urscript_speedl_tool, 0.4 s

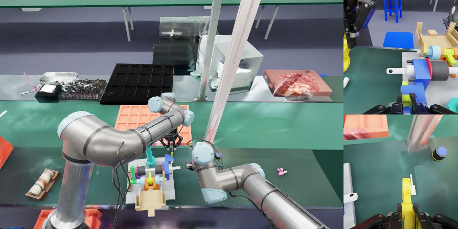R 136 853 416, 10 96 26, 99 -6 -13, 18. L -1 875 530, 5 73 -68, -100 0 -9, 14. Camera 974, 0 73 68, 100 0 0

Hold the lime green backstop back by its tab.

speedl(in_tool([-0.003, -0.053, -0.002, 0.14, 0.07, -0.21]), a=5) # right
rq_move(255) # right
speedl(in_tool([-0.002, 0.000, -0.002, 0.00, 0.00, 0.00]), a=5) # left
rq_move(255) # left
